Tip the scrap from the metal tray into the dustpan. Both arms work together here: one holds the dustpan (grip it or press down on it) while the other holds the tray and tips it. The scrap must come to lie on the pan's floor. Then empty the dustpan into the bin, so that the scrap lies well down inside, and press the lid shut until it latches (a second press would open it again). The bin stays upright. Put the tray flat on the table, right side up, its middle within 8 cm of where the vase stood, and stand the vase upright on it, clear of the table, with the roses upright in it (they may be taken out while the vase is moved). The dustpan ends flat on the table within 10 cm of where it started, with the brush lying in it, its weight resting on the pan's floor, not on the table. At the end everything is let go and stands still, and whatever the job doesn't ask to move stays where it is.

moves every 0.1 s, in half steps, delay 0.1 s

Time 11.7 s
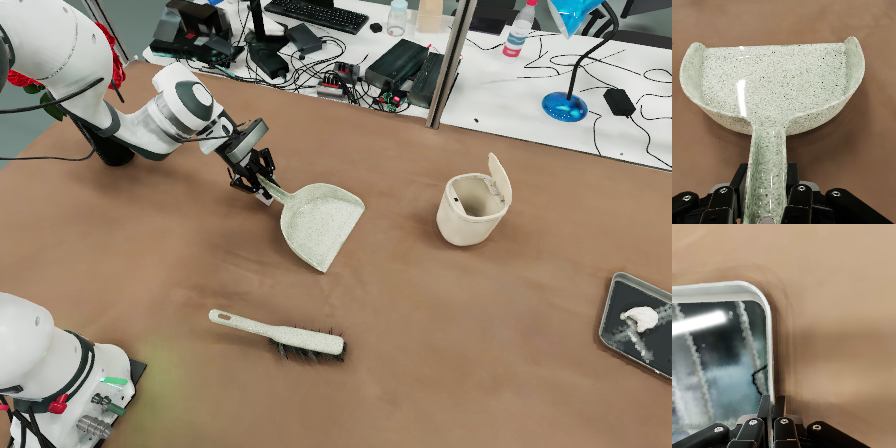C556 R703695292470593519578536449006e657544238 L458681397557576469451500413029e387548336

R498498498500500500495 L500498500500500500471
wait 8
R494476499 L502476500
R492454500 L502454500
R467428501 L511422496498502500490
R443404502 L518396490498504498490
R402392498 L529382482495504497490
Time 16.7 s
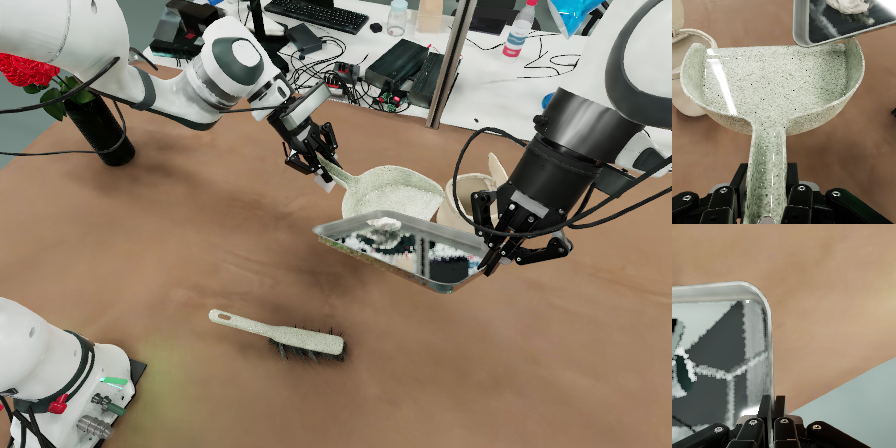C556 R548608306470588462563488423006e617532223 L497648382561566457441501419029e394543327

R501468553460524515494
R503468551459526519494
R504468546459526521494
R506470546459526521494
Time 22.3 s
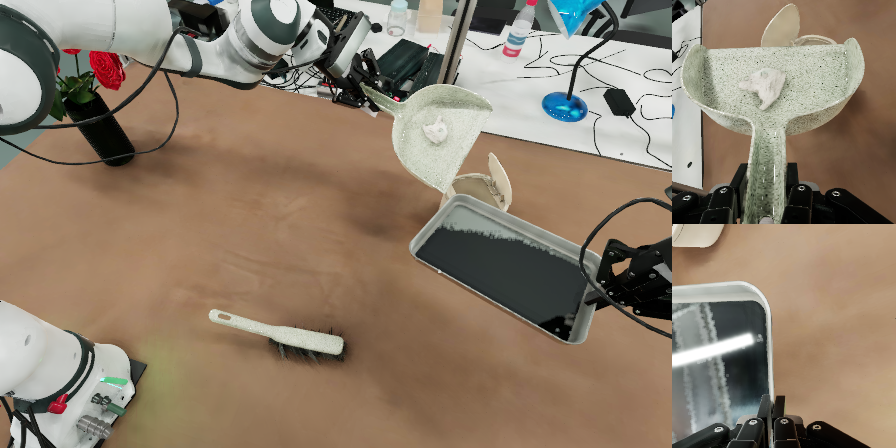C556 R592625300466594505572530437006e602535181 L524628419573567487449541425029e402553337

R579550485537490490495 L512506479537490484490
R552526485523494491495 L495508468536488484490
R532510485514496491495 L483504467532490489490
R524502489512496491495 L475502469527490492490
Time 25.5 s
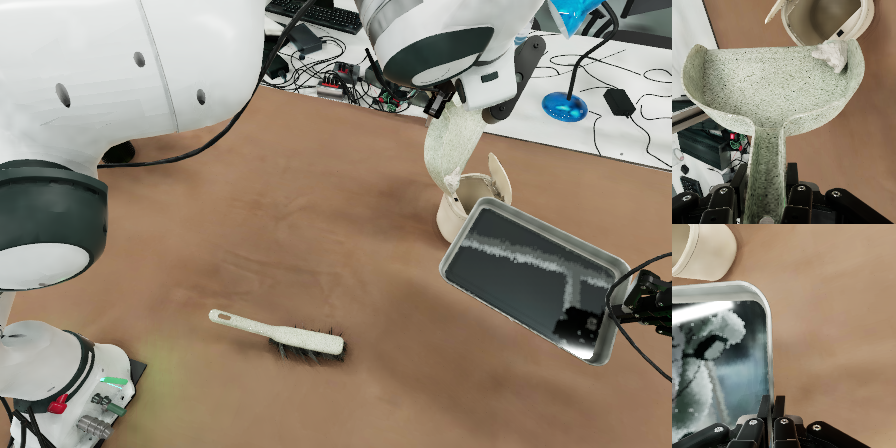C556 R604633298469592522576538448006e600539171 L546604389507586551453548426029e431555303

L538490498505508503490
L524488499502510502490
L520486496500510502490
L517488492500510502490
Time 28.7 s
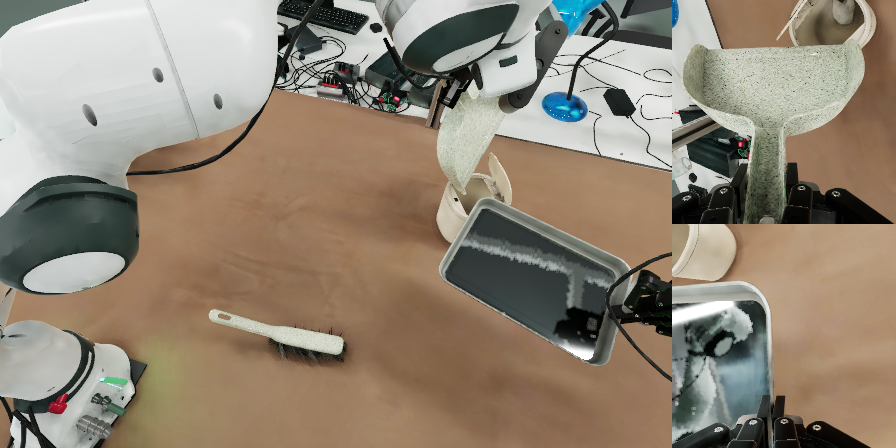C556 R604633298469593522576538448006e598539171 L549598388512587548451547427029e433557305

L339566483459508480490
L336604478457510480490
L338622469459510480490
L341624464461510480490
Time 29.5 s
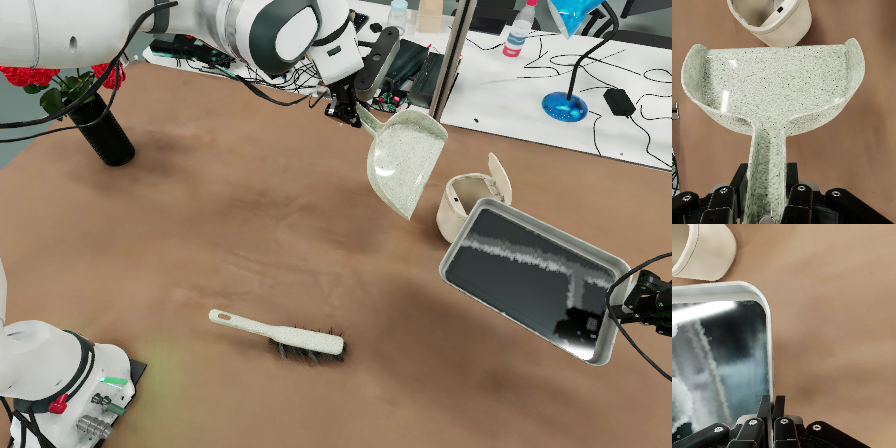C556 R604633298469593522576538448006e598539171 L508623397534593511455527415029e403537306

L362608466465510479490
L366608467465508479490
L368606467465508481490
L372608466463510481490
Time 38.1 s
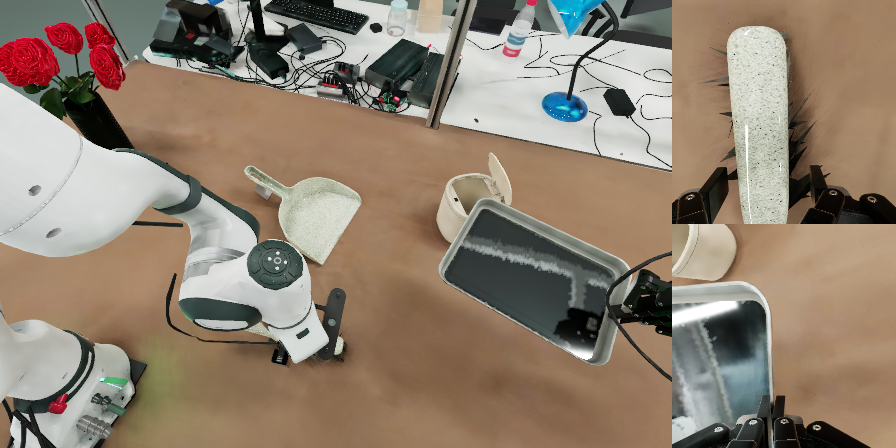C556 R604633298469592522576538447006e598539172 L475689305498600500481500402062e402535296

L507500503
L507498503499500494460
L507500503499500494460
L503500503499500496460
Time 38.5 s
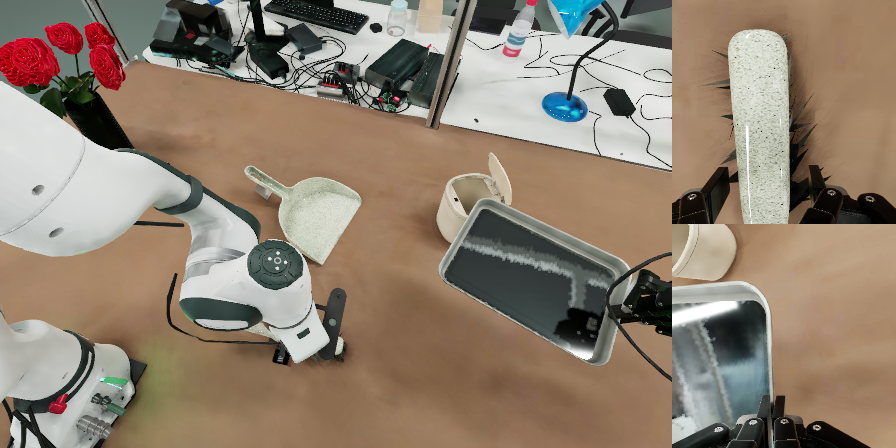C556 R604633298469592522576538447006e598539172 L476689305499600500481500402052e403535296

L500500502499500496460
L500500502500500498463
L500500502500500498463
L500500502500500498463
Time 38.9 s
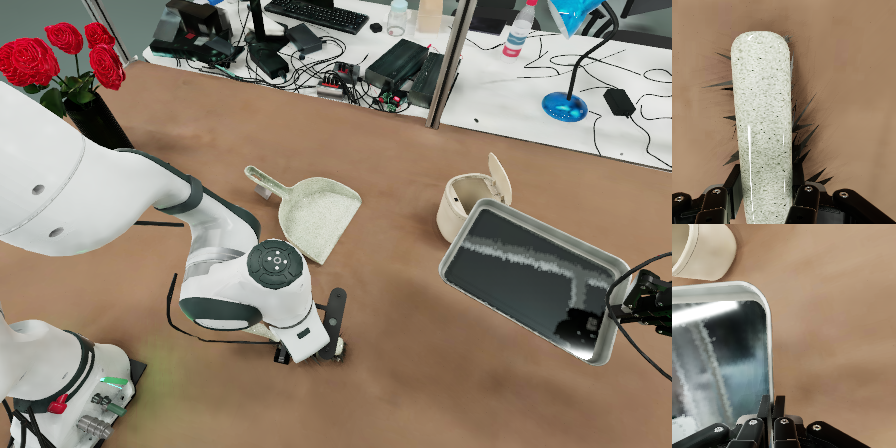C556 R604633298469592522576538447006e598539172 L476689305499600500481500402036e403535296

hold
hold
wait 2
L500478500
L500454498
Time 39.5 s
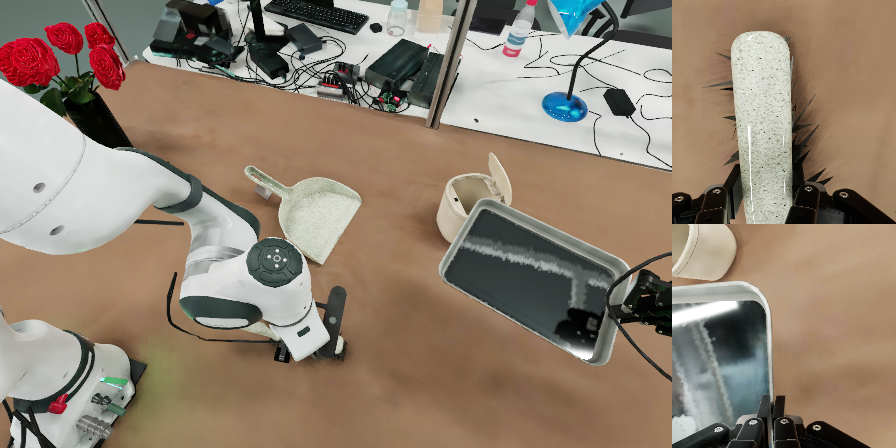C556 R604633298469592522576538447006e598539172 L476689306499600500481500402036e402535296

L500424500500500498490
L497396507500496500490
L493380526502486500490
L493374542502476500490
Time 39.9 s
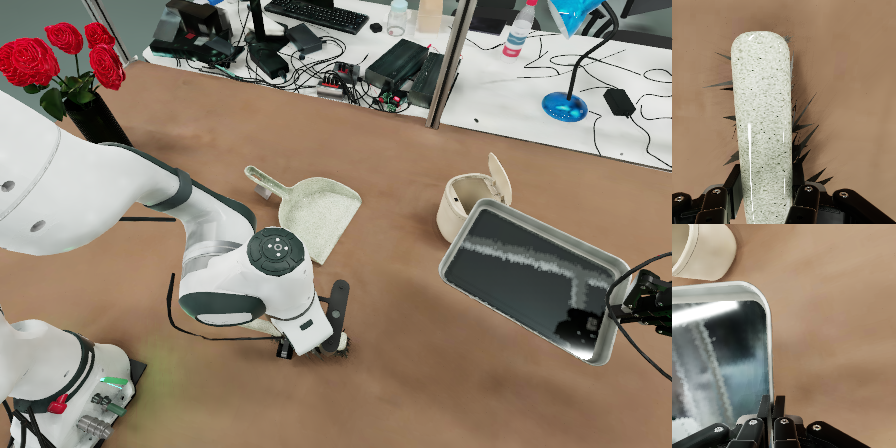C556 R604633298469592522576538447006e598539172 L478682306500600499483499401036e398533293

L496386566502462500490
L497400584498452500490
L503426602496440501490
L509446609494434499490
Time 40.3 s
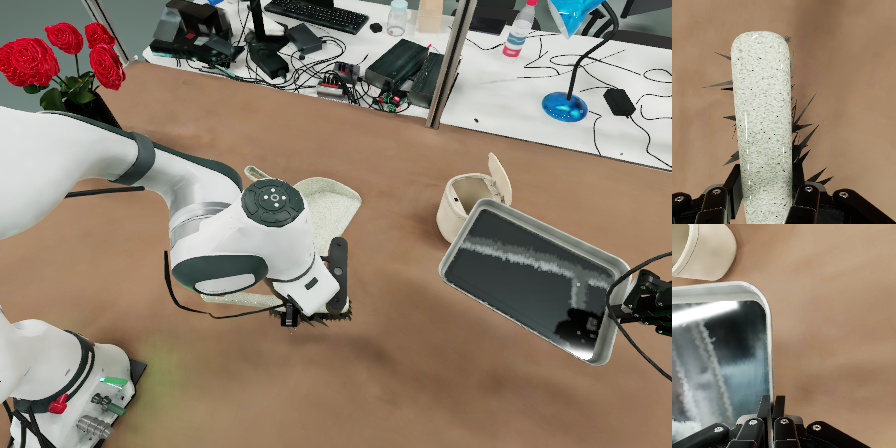C556 R604633298469592522576538447006e598539172 L478668319500600503502503400036e390530287

L516466613494432499490
L521482616494432499490
L525496619492432502490
L528504625493432504490
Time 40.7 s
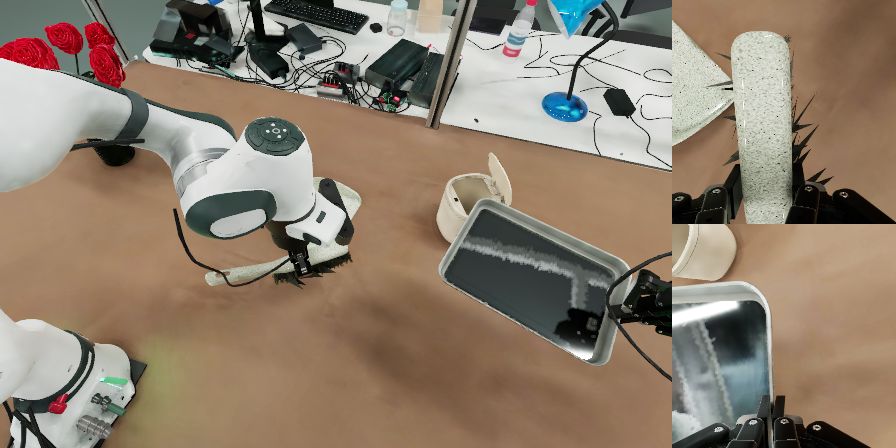C556 R604633298469592522576538447006e598539172 L479662338502600503537502407036e390531292

L531512626493434504490
L531518626493434504490
L532530620495436503490
L530538614495436503490
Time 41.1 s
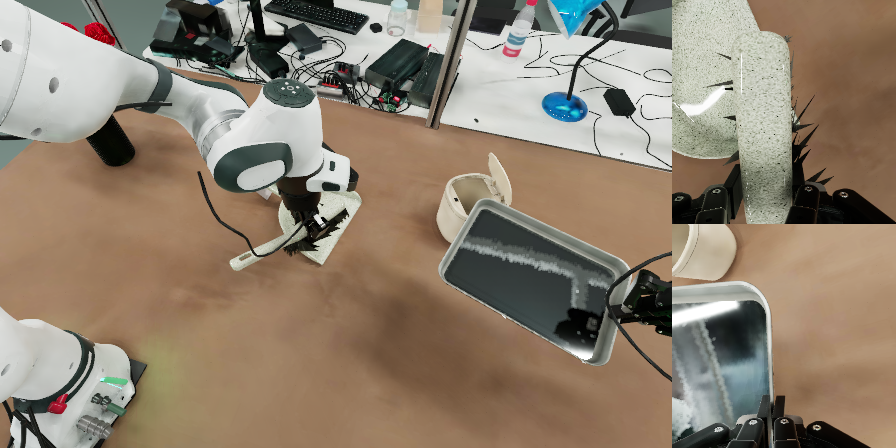C556 R604633298469592522576538447006e598539172 L482664359502600502567501426036e396534304

L528540594495446503490
L527536578495454503490
L522520544497472503490
L516506519497486503490
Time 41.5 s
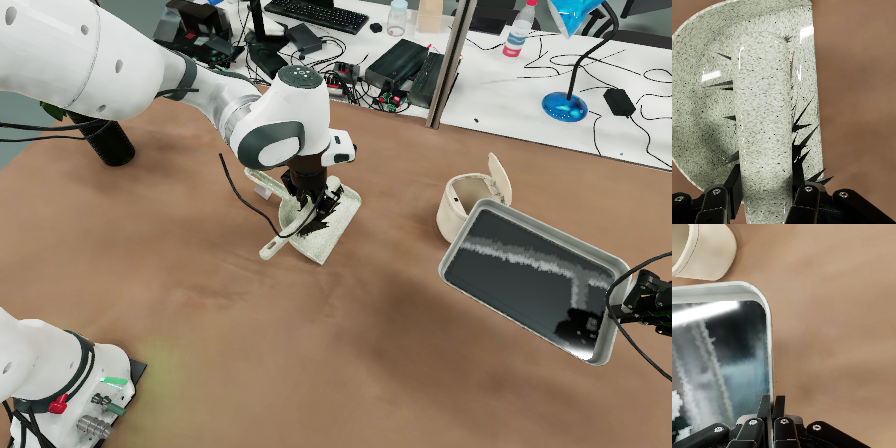C556 R604633298469592522576538447006e598539172 L484671375501600501585499448036e402540316

L512494499498494502490
L509486492
L506484491
L504484489
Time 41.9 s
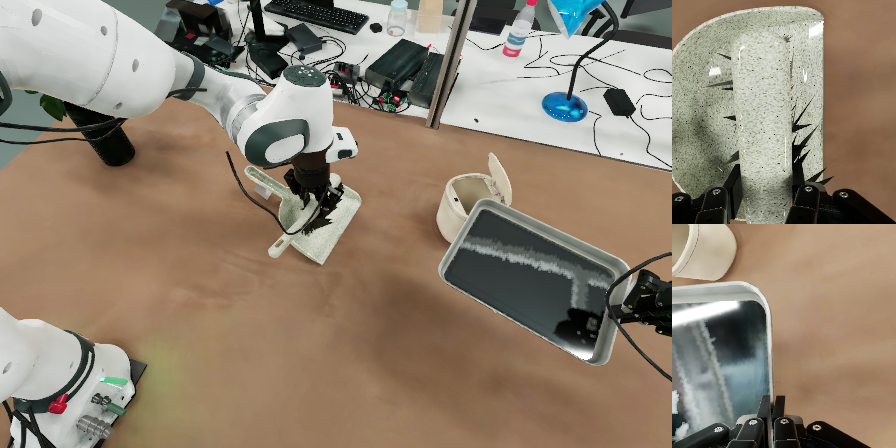C556 R604633298469592522576538447006e598539172 L486673377501600500588499452036e404542319

L504486489
L504486489
L504486489
L504486489
L504486489
L503486487
L504488489
L500492492
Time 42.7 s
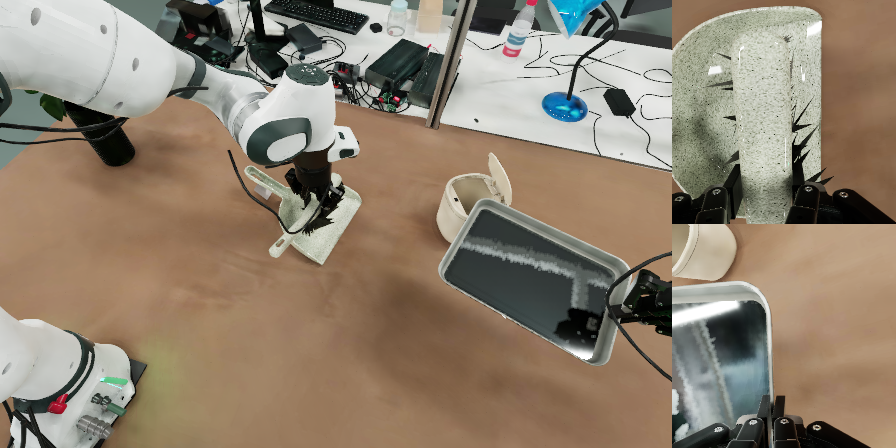C556 R604633298469592522576538447006e598539172 L486672377501600500588499452036e404542319

L497494495
L495494497
L495494497
L495494497
L495494497
L495494497
L495494497
L495494497
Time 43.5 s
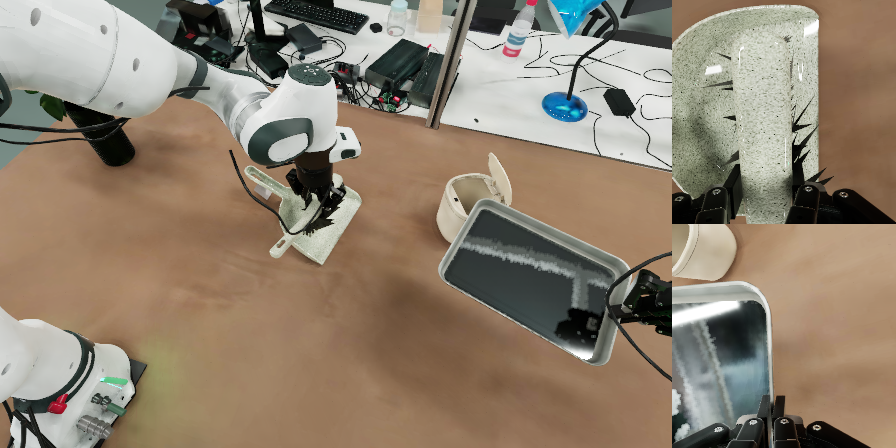C556 R604633298469592522576538447006e598539172 L486672376500600500588500452036e405542318

L498494498
L497496497
hold
hold
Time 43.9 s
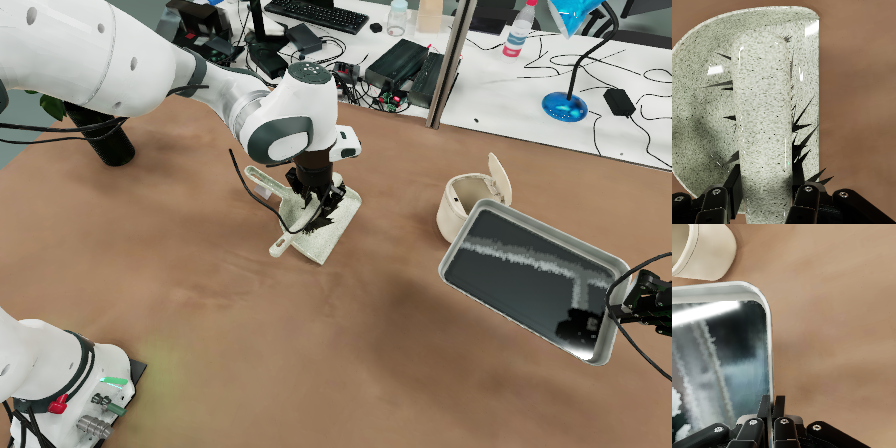C556 R604633298469593522576538448006e598539172 L486671376500600500588500452036e404542318

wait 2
L498516502
L499532506
L500552510
L505570515500498500490
L510578518
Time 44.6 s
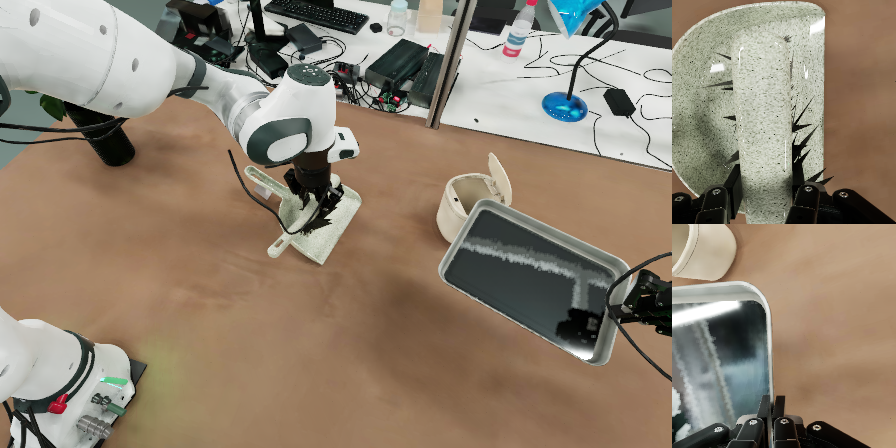C556 R604633298469593522576538448006e598539172 L485673376499600500588501452036e405542319

L514580519
L518570517
L520558516
L520546516
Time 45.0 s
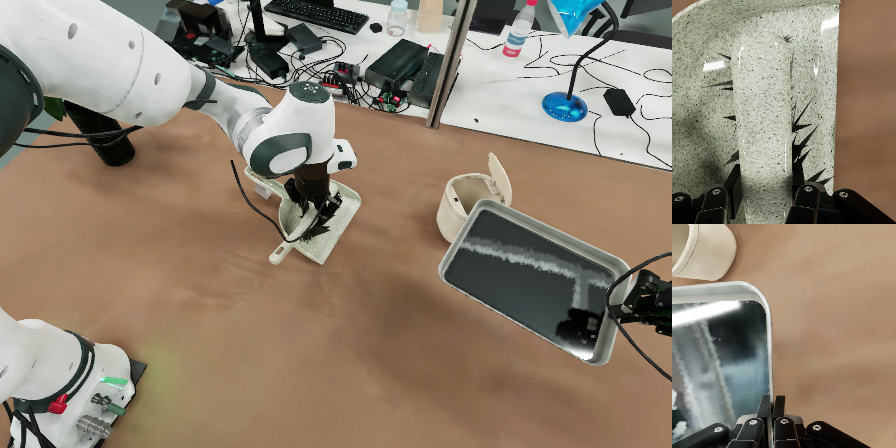C556 R604633298469593522576538448006e598539172 L484682377498600499588501453036e408545322

L520538516
L519530514
L517524515
L517520513
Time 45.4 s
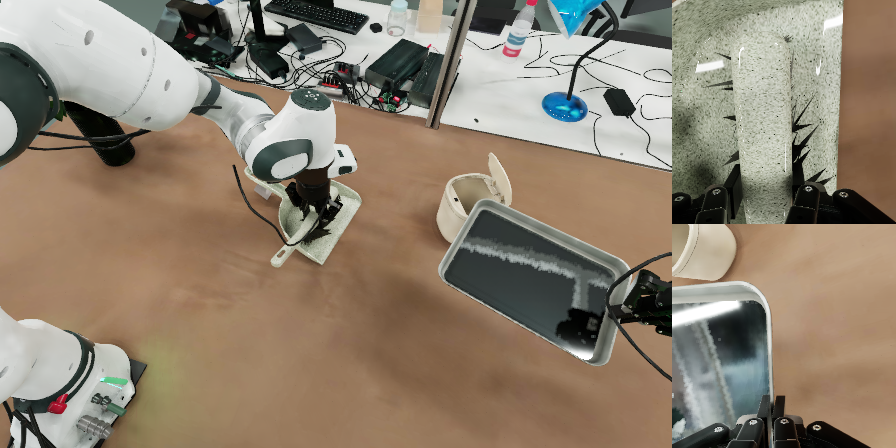C556 R604633298469593522576538447006e598539172 L484685377498600499588501453036e409547324

L517518513
L517518513501500496529
L517518513501500496529
L517518513501500496529
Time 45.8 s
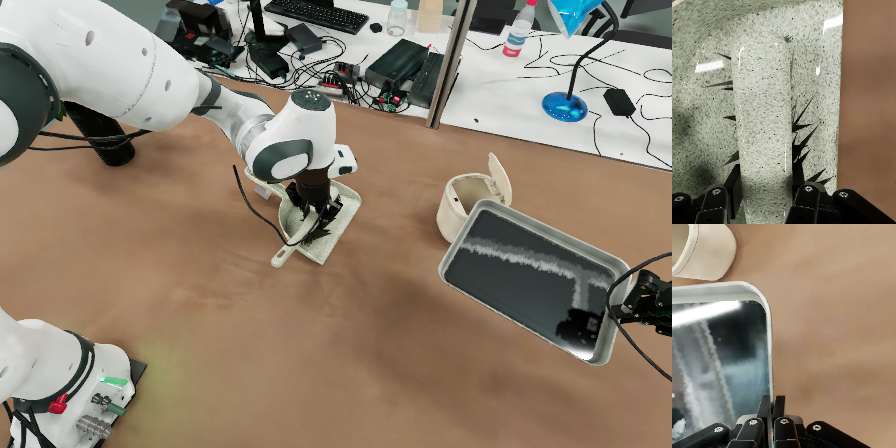C556 R604633298469593522576538447006e598539172 L484685377498600499588501453040e409547324

L517518513501500496522
L517520513501500496510
L512520510
L510516508
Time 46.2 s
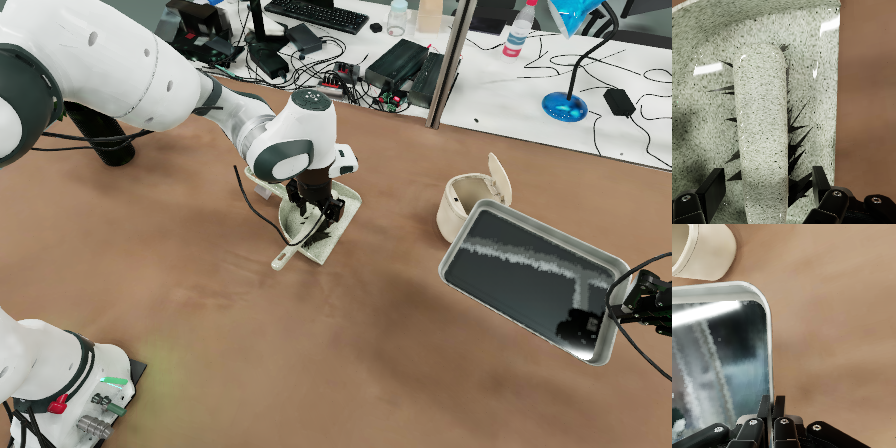C556 R604633298469593522576538447006e598539172 L486686378500600500588500453065e410548324

L506512507
L505506505
L503506505
L503506505
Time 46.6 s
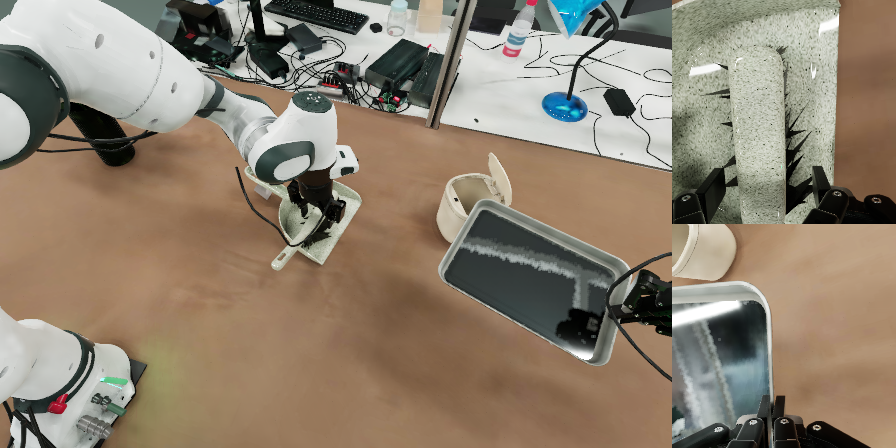C556 R604633298469593522576538447006e598539172 L486686379500600500588500453065e410548325

L503506505
L503484505
L503460505
L502430500
L496406491500498500500
L491384467499488496469
L486372446496478493469
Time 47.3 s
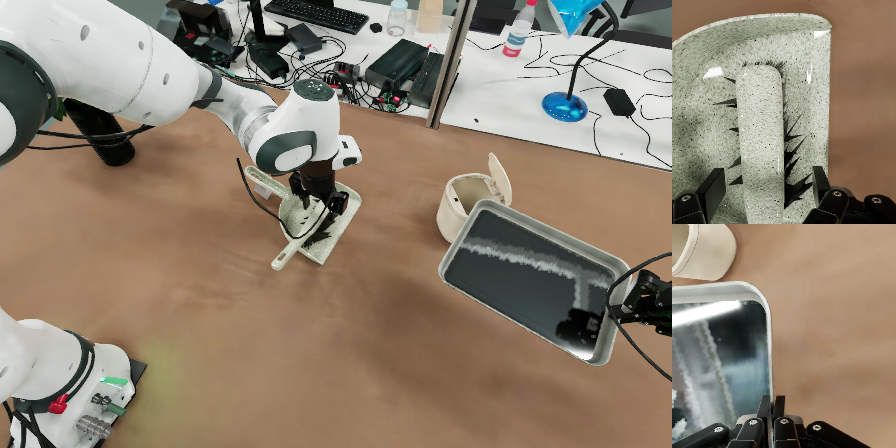C556 R604633298469593522576538447006e598539172 L488679381501600502589500454065e408546322

R474506501500504500494 L482368414495464487471
R449514501500510500494 L473368391495454485486
R416522501498516500494 L473378373496446482500
R392528502498522502494 L477388362498444480500
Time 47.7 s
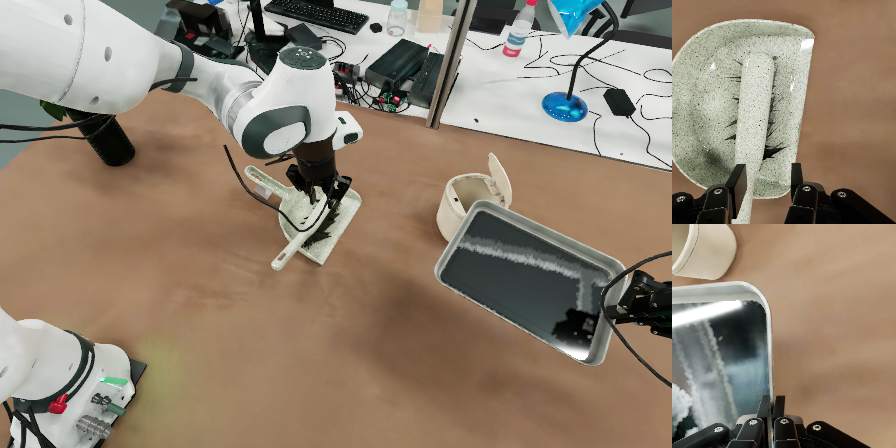C556 R601634298470593522576537446006e599539171 L490660372507600503595494471034e400538311

R378532503501524504494 L491406351498442480500
R378532503501526504494e474516485 L508422347499442478500
R380534503501526504494e472514492 L522438344499442478500
R382534504501526504494 L531446346499442476500
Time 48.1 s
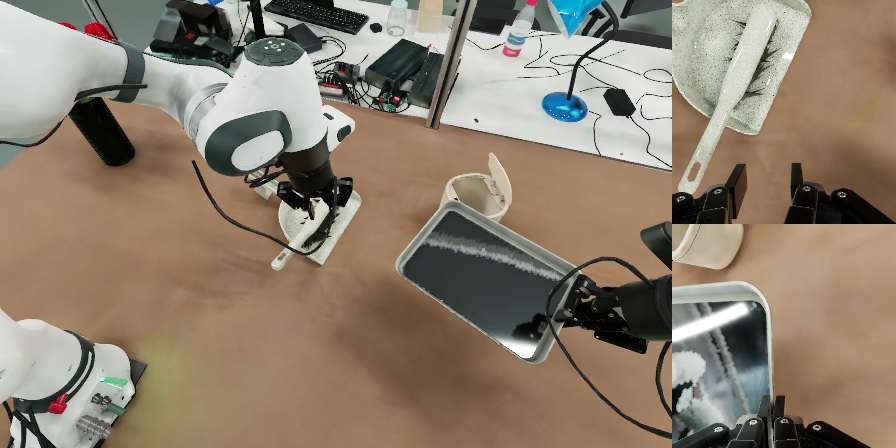C556 R584639298473593525570537439006e597541169 L492645352515599506599485500034e390531294

R381530507501526504494 L536450349499442476500
R375528508499526506494 L536450353501442477500
R371526511500526508494 L534450360501442477500
R370528513498524509494 L533452366501444477500
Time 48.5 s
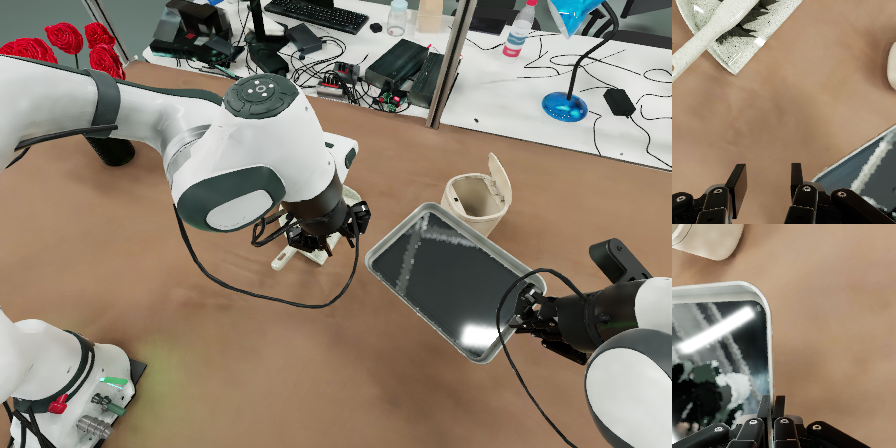C556 R568643298478593530564537432006e594543168 L501638329523596512592474529034e383530281

R386528514496522509494 L524458391502452481500
R403526514496520511494 L514464413503460485500
R434518518494514511494 L501478457504474491500
R459510517494510511494 L492488491505484495500
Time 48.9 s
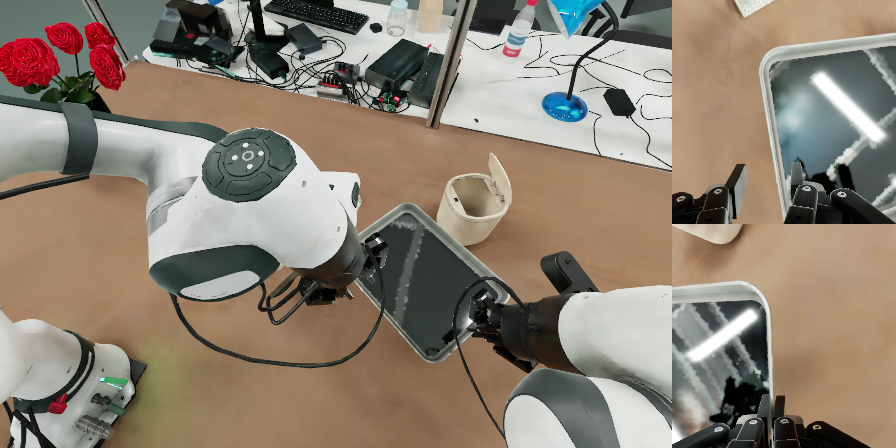C556 R554647298482593533558537427006e590544170 L507631309529594517580467550034e380530273

R474504514494508511494 L487496515506492499500
R480504512496506511494 L487500523506496499500
R479504508496506509494 L486500521506496499500
R479504507496504509494 L487500517506498499500
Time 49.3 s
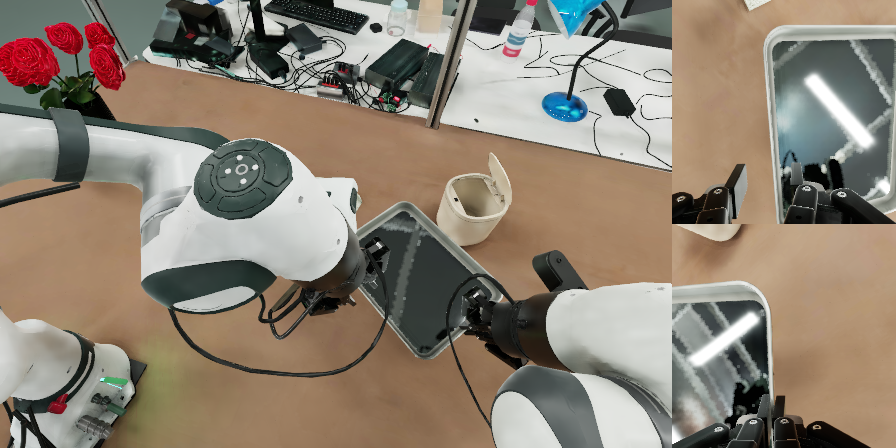C556 R552648299481593533556537426006e589543171 L508630307529594518577466554035e379530271

R479504507496504509494 L487500515506498501500
R479504507496504509494 L488500513
R479504507496504509494 L488500513
R479504507496504509494 L488500513
R479504507496504509494 L488500513
R483504508495504507494 L488500513
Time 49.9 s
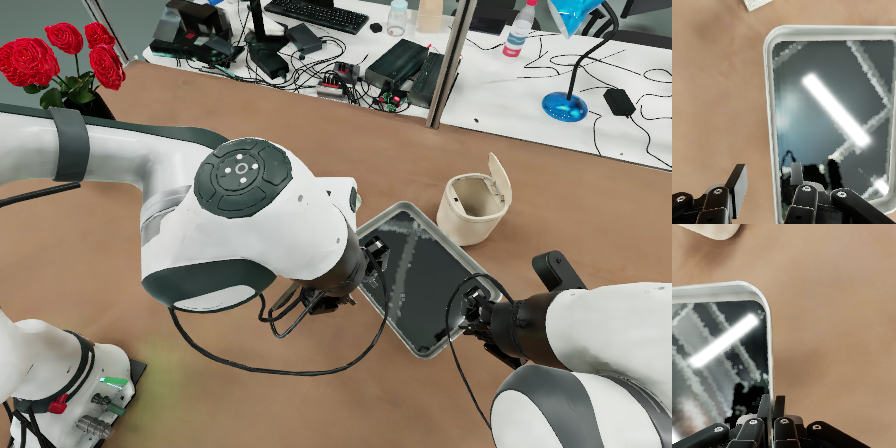C556 R551648299480593532555538426006e589543172 L508630307529594518577466554035e379530271

R489502506497502505494 L488500513
R493502504 L490498510
R496500501 L491498506
L495496503
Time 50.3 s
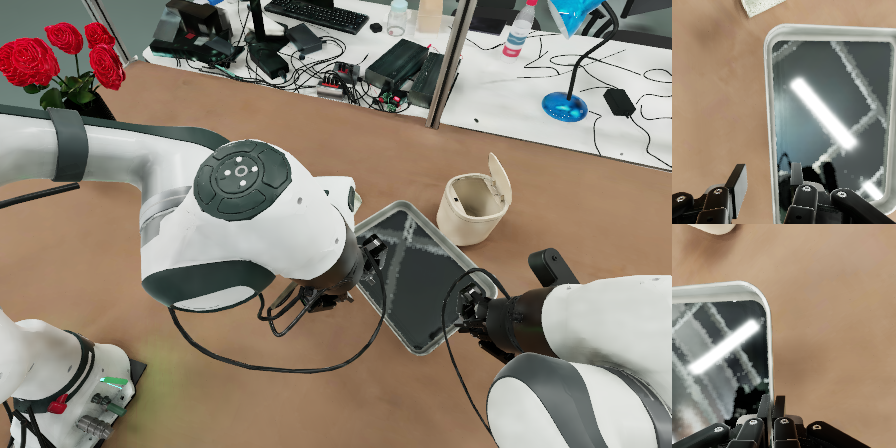C556 R550648300478593531554538425006e589542174 L507631309529594520577465554035e379531270

L497498503
L497498503
L497498503
L497498503
L497498503
L497498503
hold
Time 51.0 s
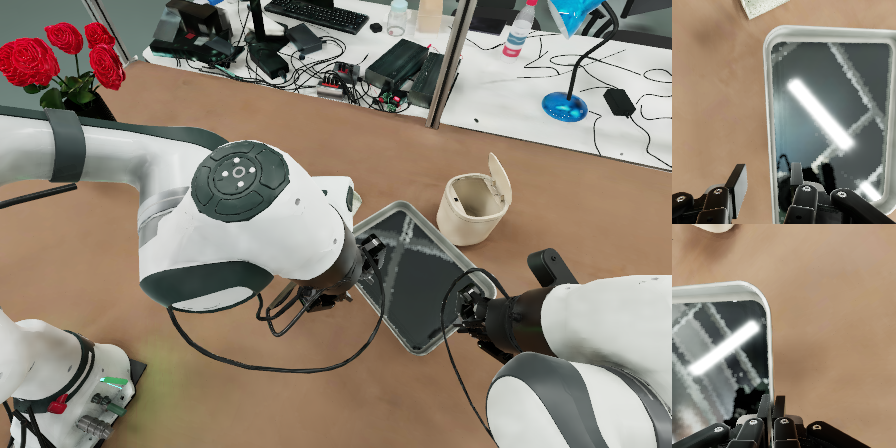C556 R550648300478593531553538424006e589542174 L507631309529594520577465554035e378531270

hold
hold
hold
hold
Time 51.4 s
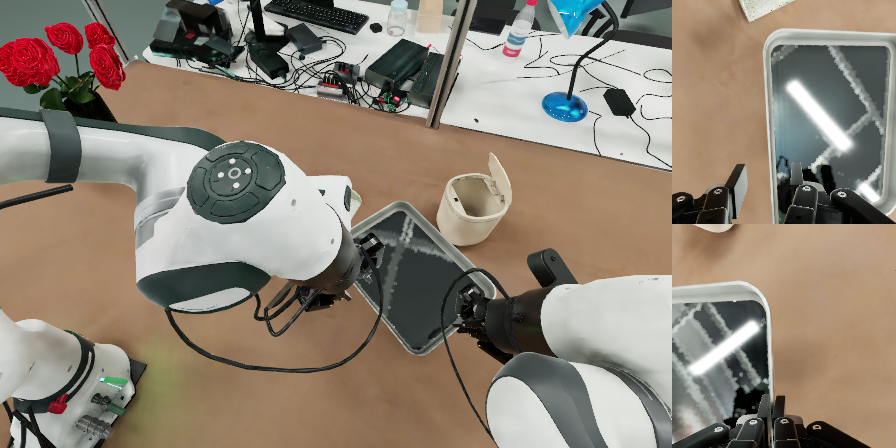C556 R549648300478593531553538424006e589542174 L506630309529593521577464554035e378531269

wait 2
L506516501
L509532504496498499500
L514550507
L520566508494498501500
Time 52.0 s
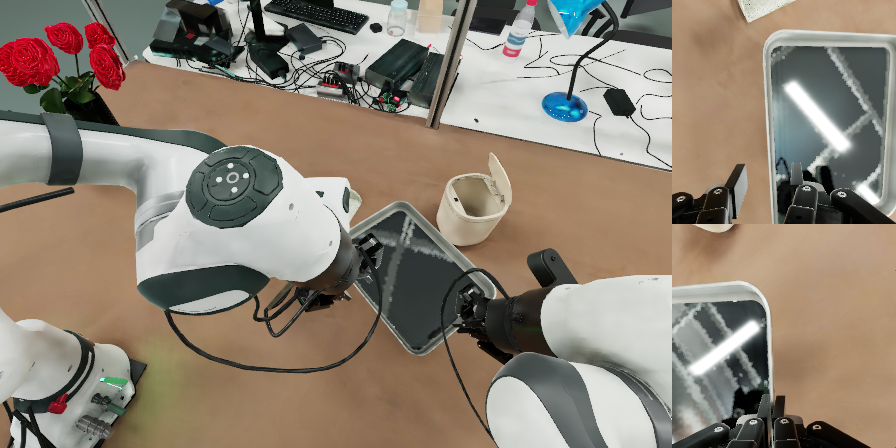C556 R549648300478593531553538424006e589542174 L506632310529593522576463554035e379531269

L526572507492498502500
L531570504490500502500
L531556500490500500500
L528548498490502500500
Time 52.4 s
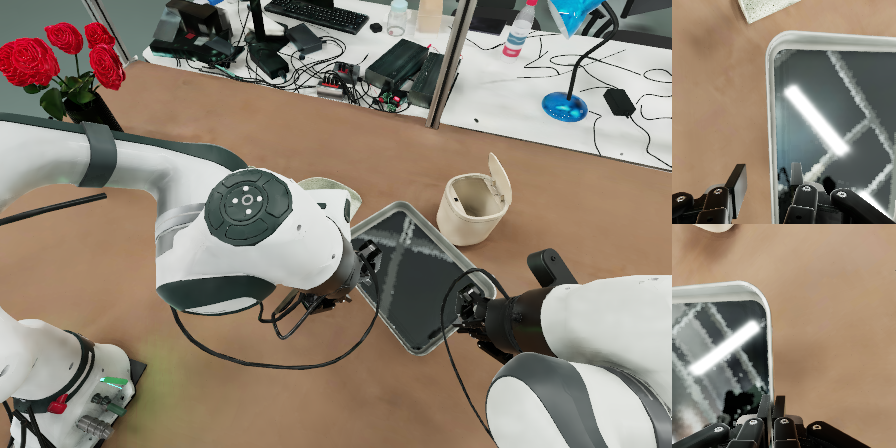C556 R549648300478593531553538424006e589542174 L507640312529593523575463554035e383530273

L526540497492502500500
L526534497494500501500
L523526495494500501500
L523524493492500500500
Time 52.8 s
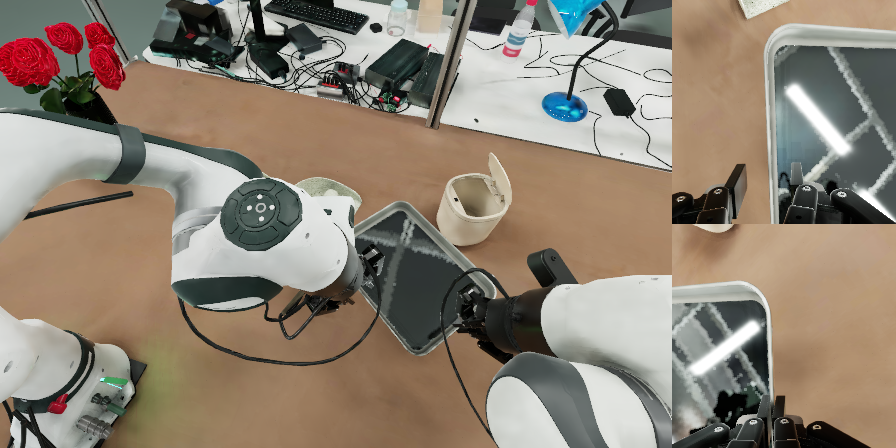C556 R550648300478593531553538424006e589542174 L508645313529593522576464555035e387530277

L525522495492502500500
L526524497492502500500
L526526497492500500500
L525526495492500500500
